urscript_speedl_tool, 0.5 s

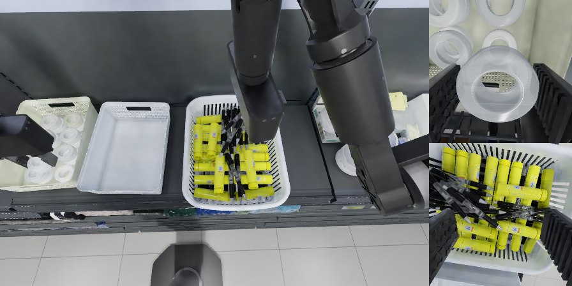R 78 342 214, 16 99 4, 19 1 -98, 60. L -398 443 172, -1 100 -5, 99 1 11, 48. Camera 554, 1 89 45, 100 -2 0

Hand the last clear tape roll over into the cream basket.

speedl(in_tool([0.000, 0.000, 0.000, 0.00, 0.00, 0.00]), a=5) # right
rq_move(63) # right
speedl(in_tool([0.008, -0.001, 0.052, 0.01, 0.01, 0.00]), a=5) # left
rq_move(138) # left
